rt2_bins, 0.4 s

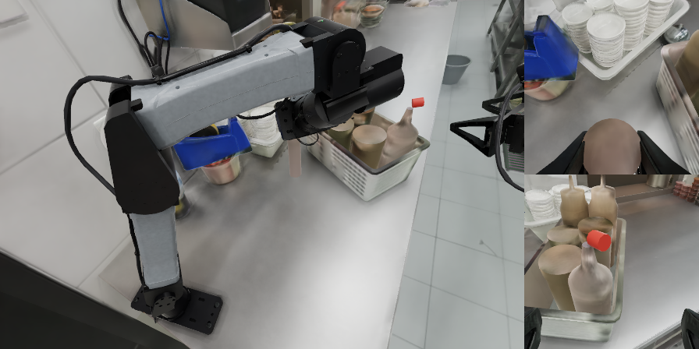R 408 -223 236, 63 72 -30, 76 -65 3, 98. L 333 109 257, 64 46 -62, 55 -83 -4, 32. Camera -80 4 549, 63 31 -71, 29 -95 -15

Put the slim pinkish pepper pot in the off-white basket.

0 123 126 132 127 126 124 1 135 96 143 123 124 104 255
